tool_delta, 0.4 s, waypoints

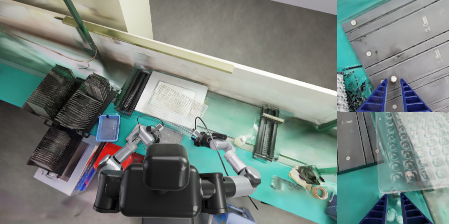R 172 1313 330, -57 72 40, 58 0 82, 22. L -109 1297 315, 21 96 20, 70 0 -71, 23. Camera 1330, -1 93 38, 100 1 0

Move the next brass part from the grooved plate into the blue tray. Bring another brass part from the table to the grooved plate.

R501502508500500499501 L499500506500500500501
